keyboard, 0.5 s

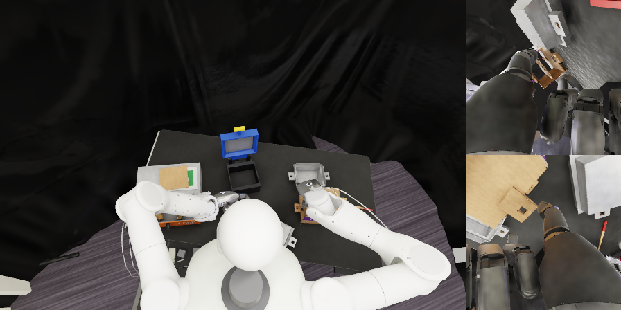R 310 1072 376, 18 98 -1, -6 0 -100, 55, tips -47 -66 205, -45 -133 203, -23 -72 106, -6 -78 95, 15 -80 89. L 61 1147 344, 71 61 -36, 32 19 93, 54, tips -50 67 200, -48 134 201, -18 76 104, 0 81 93, 21 83 87. Camera 1243, 0 88 48, 100 0 0

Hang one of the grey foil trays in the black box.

R> z2 L> d27 f43 s29 i13 e10 j6 z3
